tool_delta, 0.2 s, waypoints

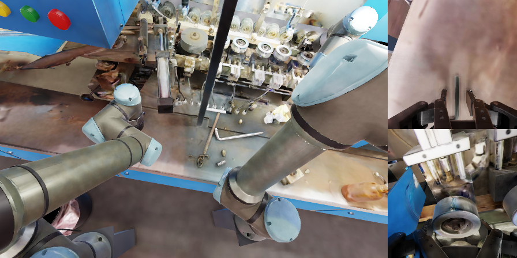R 584 507 668, 24 81 54, -92 0 40, 75. L -184 750 321, -8 100 -2, -19 0 98, 33. Camera 768, 9 89 45, 99 -10 0

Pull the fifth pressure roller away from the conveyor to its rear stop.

R507499496500500501485 L500500500500500498501
